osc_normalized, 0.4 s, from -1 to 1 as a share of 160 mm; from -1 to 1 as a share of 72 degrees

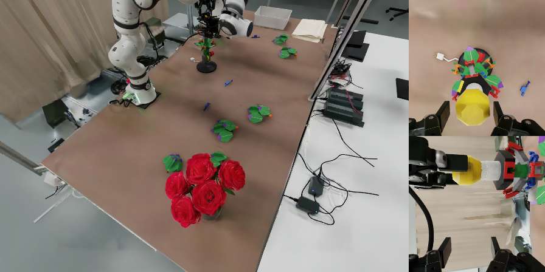R 211 -129 366, -96 19 -18, 18 -3 -98, 59. L 182 -18 372, 3 -2 -100, 100 4 3, 62. Camera 859 -1159 866, -32 51 -80, 86 50 -3

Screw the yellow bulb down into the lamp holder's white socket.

[0.000, 0.000, 0.000, 0.000, 0.000, 0.000, -0.36, -0.029, 0.000, 0.034, -0.004, 0.003, -0.013, -0.42]
